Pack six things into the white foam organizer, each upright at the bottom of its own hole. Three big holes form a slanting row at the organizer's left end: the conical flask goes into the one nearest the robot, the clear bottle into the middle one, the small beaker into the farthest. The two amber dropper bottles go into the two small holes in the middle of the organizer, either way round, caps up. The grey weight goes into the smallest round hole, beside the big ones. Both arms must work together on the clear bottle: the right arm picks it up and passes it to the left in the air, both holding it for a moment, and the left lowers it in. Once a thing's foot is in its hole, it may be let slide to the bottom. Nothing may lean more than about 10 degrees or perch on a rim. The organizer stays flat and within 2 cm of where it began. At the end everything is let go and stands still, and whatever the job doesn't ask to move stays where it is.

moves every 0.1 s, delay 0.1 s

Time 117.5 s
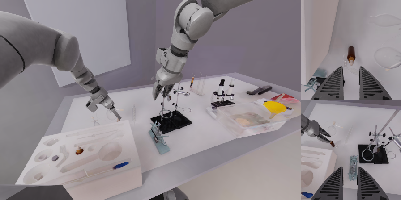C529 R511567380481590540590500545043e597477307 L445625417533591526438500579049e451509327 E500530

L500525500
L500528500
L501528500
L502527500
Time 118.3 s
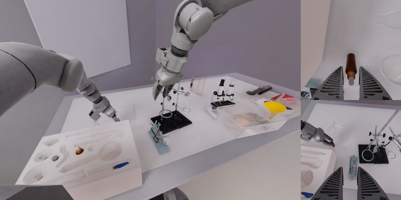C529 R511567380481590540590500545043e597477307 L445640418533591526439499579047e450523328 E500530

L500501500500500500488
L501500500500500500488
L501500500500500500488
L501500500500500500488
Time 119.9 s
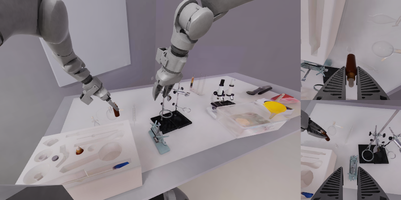C529 R511567380481590540590500545043e597477307 L445604412538587531437500577032e452490323 E500530

L491472460504496497500
L493482465503497498500e492461478
L493488466503497498500e490469480
L497491479502497498500
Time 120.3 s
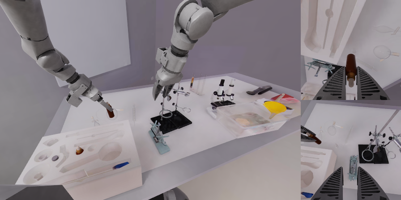C529 R511567380481590540590500545043e597477307 L441595397539585536433500574032e451472315 E500530

L495494478502497498500
L493496471502497499500
L492497464502497498500
L496497478
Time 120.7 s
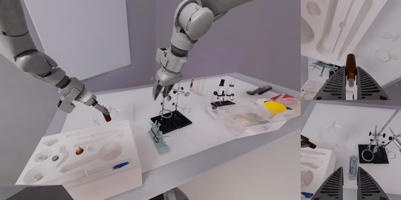C529 R511567380481590540590500545043e597477307 L439594385539583539430500571032e449465310 E500530

L496497478502498499500
L493498471502497499500
L493498464502496498500
L497497478502497498500
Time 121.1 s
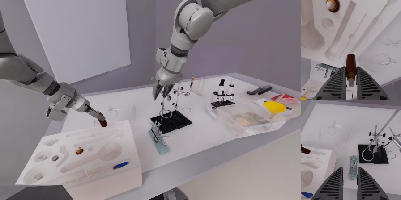C529 R511567380481590540590500545043e597477307 L436594374539582542427500568032e447461306 E500530

L497497478502498499500
L494498471502497499500
L494498465502496498500
L497498478501498498500
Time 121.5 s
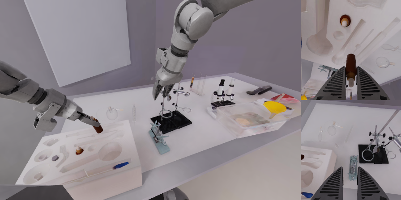C529 R511567380481590540590500545043e597477307 L434594362538580545424499565032e444458303 E500530

L498498479502498498500e498501501
L495498473502497499500e497503503
L498500476
L498501482501499499500
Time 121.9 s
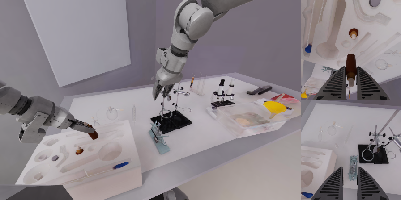C529 R511567380481590540590500545043e597477307 L432593353538579548422500562032e442458303 E500530

L497502483501498499500
L498503484
L499502487501499499500
L499504492
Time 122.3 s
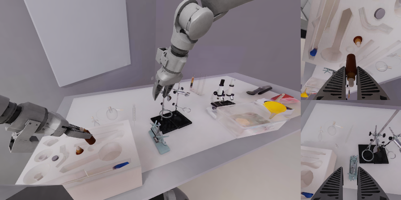C529 R511567380481590540590500545043e597477307 L431594346538578550421500561032e439460304 E500530

L500506496e488502499
L499507497e487500497
L498506498
L499506498
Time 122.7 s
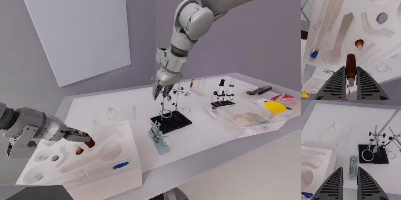C529 R511567380481590540590500545043e597477307 L431596344538578550420500560032e435461305 E500530

L500506498
L500505499e490500497
L500502499e491498495
hold
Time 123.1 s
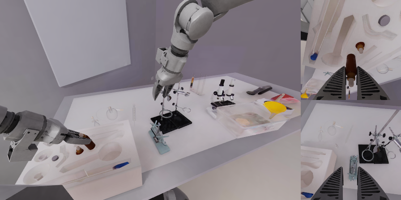C529 R511567380481590540590500545043e597477307 L431599343538578550420500560032e433462305 E500530

hold
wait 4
L499503501500499501500
L499506502
L501507499
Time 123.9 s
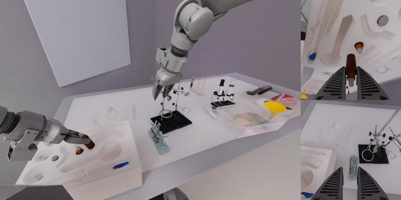C529 R511567380481590540590500545043e597477307 L430599344537578551420499560032e432462305 E500530

L500506498
L500505499e494500498
L500504499499500500500e495499497
L500505500
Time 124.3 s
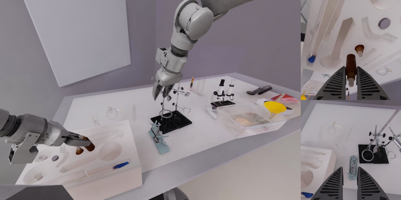C529 R511567380481590540590500545043e597477307 L430602343537578550420499560032e431463306 E500530

L501505502499500501500
L500504501
L499502500
hold
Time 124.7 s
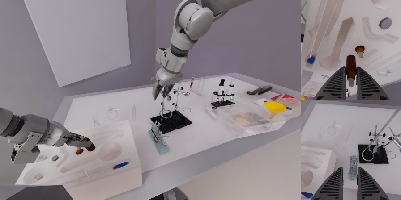C529 R511567380481590540590500545043e597477307 L431603344536579550420499560032e431463306 E500530

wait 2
L500502501498500501500
L501503502497500502500
L501503501496500503500
L501502501496500503500
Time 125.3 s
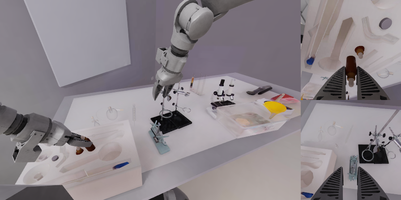C529 R511567380481590540590500545043e597477307 L431604344535581547420499560032e434463306 E500530

L501502501496500503500
L501503501496500503500
L502504501495500504500
L502505502495500504500
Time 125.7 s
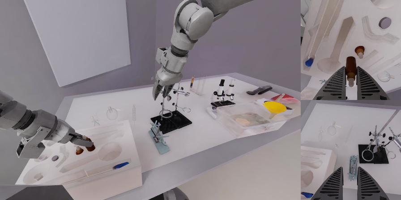C529 R511567380481590540590500545043e597477307 L431605345531585543420499560032e441460305 E500530

L502506502495501504500
L501506503495501504500
L501511502495500504500
L501516502496500503500
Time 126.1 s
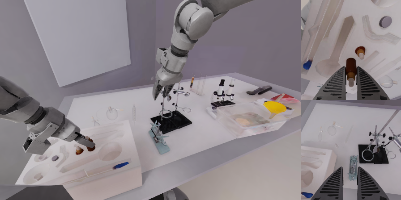C529 R511567380481590540590500545043e597477307 L432608346526589536420499560032e448459305 E500530

L500511500498500502514
L500504500499500501514
L501500500500500500511
hold
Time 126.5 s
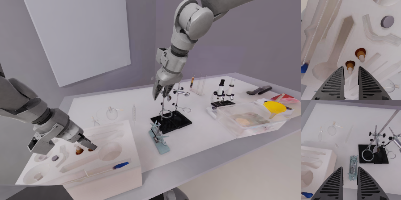C529 R511567380481590540590500545043e597477307 L432612346524591534420499560044e450461306 E500530

L501490500
L501480500
L497465500
L495454500
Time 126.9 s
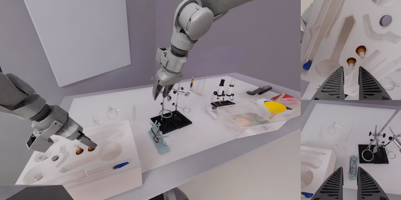C529 R511567380481590540590500545043e597477307 L433607346525591534420500560045e452457302 E500530

L490450499
L486452499
L488463499
L490473500
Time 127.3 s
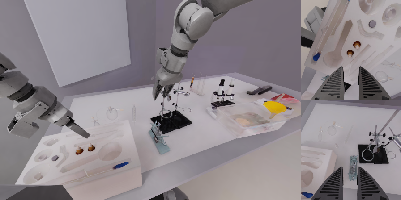C529 R511567380481590540590500545043e597477307 L429589345525591534420500560045e456448290 E500530

L495486500
L497495500e497496493
Le496497496
hold
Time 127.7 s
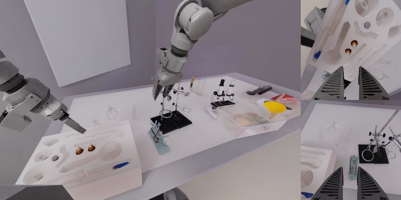C529 R511567380481590540590500545043e597477307 L427584345524591534420499559045e457446286 E500530

hold
hold
hold
hold
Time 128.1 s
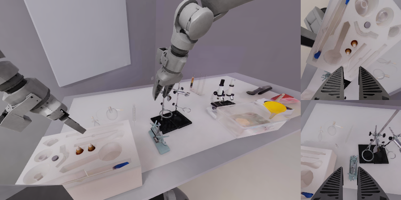C529 R511567380481590540590500545043e597477307 L427584345524591534420499560045e457445286 E500530

hold
hold
hold
hold
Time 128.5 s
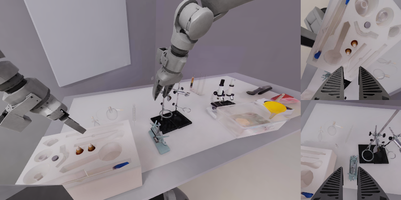C529 R511567380481590540590500545043e597477307 L427584345524591534420499560045e457445285 E500530

hold
hold
hold
hold
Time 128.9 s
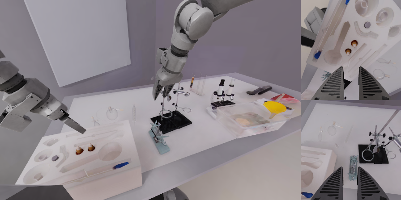C529 R511567380481590540590500545043e597477307 L427584345524591534420499560045e456445285 E500530

done
